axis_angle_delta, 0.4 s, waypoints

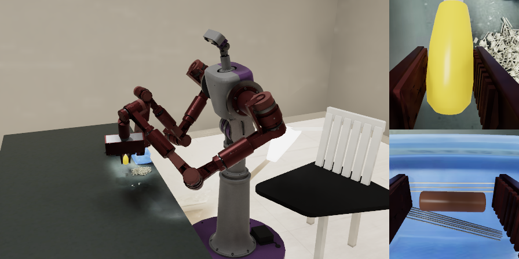R 457 -103 24, 15 1 -99, 4 -100 -1, 51. L 547 34 69, -6 -49 -87, -100 10 1, 25. Base. Camera 764 1706 820, -29 -89 -34, -95 31 0

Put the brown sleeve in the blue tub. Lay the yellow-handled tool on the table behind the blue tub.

right position: 0.2 -0.8 4.1; rotation: 0.01 -1.00 0.05 8.2; gripper: 5.0
left position: 0.1 -0.7 0.1; rotation: 0.41 -0.11 0.91 0.5; gripper: 1.3
base: 0.0 0.0 0.1
